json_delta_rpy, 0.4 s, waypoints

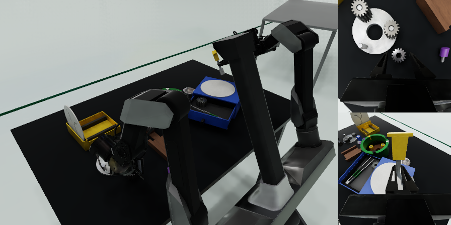R 418 -294 213, 64 65 -42, 71 -70 0, 10. L 294 328 45, 45 -38 -81, -65 -76 0, 53. Camera -218 593 694, 61 -53 -59, -66 -75 0

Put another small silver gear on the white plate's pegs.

{"right": {"position": {"x": 0.0, "y": -0.3, "z": -0.1}, "grip": 0.00}, "left": {"position": {"x": -0.9, "y": -0.9, "z": -27.5}, "rotation": {"roll": -0.2, "pitch": 0.5, "yaw": 0.3}, "grip": 0.58}}
